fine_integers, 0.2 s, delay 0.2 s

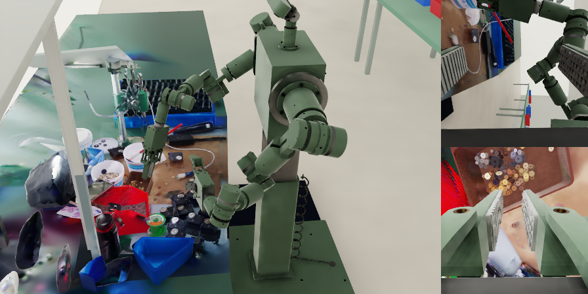R 579 -51 91, 29 19 -94, -58 -74 -33, 19. L 400 172 276, 19 -97 -16, -2 -17 99, 83. Base. Head 0 55. Camera 434 1524 1288, -8 -82 -56, -100 10 0
57859,-5133,9115,-26837,9536,-3069,1896,40016,17151,27626,17330,1171,1789,8289,0,0,0,-1,9586

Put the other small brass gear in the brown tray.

51320,-8012,6751,-29921,7688,-643,2062,40026,17141,27625,17329,1173,1787,8520,-1,-1,2,0,9583
